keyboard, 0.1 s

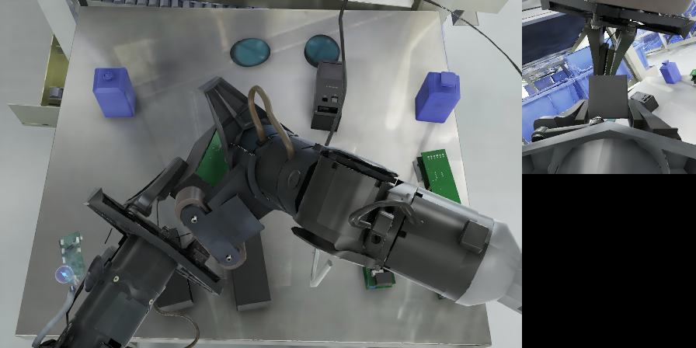R -17 493 261, -36 72 60, 55 68 -48, 0. L -59 529 222, 49 2 87, 74 53 -42, 40. Camera 712, 2 91 41, 100 -2 0

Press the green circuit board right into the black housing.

R> a1 f2 s1 L> x40
